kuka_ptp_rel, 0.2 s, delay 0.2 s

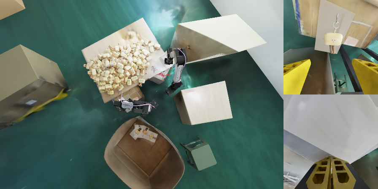R joints -33 128 58 -20 0 14, 269 -354 17, -1 1 -100, -73 -68 0, 0. L joints 42 98 45 -42 0 35, 174 338 126, -5 -5 -100, 13 -99 4, 94. Camera 56 230 1439, 8 -7 -99, -64 -77 0

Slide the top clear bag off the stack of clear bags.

R: PTP_REL {A1 -0.11, A2 0.20, A3 0.20, A4 -0.02, A5 0.01, A6 -0.13}
L: PTP_REL {A1 -0.47, A2 1.75, A3 -0.76, A4 2.55, A5 -0.01, A6 0.01}
L: GRIP(94.4)
